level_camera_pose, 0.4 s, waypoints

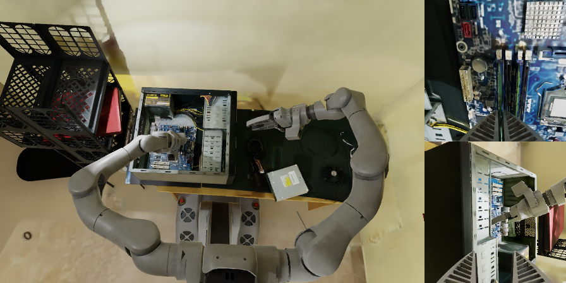R 192 1057 470, -82 58 3, -58 -82 3, 42. L -132 1312 506, 18 90 40, -98 16 7, 2. Camera 1377, 1 94 35, 100 -2 0
R548764368418558503442418503042 L467828376518590540402516507002

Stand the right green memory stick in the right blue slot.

R548764368418557503443418502043 L467828377514591539401512507000
